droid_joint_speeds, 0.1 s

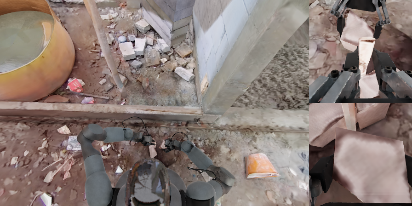R joints -41 50 -29 74 12 -7 -32, 371 -96 63, 18 60 -78, 96 -29 0, 75. L joints -12 -63 107 -75 -59 -21 19, 364 -27 158, -7 -76 -65, -100 9 0, 17. Camera 70 -11 1577, 43 0 -90, 3 -100 1

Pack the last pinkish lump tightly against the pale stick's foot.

[0.02, 0.01, -0.01, 0.00, 0.00, 0.00, -0.01, 0.62, 0.00, 0.00, 0.00, 0.00, 0.00, 0.00, 0.00, 1.00]
